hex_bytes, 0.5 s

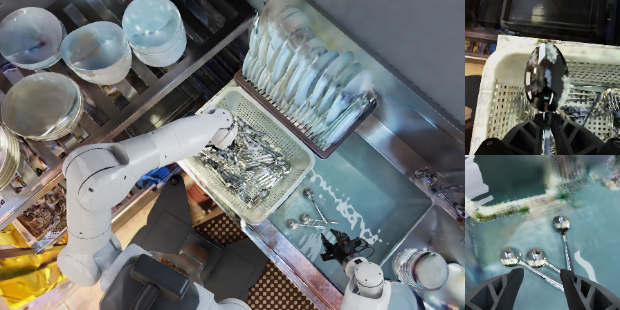R 356 1186 -44, -24 81 54, 92 0 40, 37. L -95 1012 278, -21 96 17, 63 0 78, 6. Camera 1367, 0 98 21, 100 0 0

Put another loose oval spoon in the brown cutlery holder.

8008008008008008008C29AD1F0938856A9F841FFF
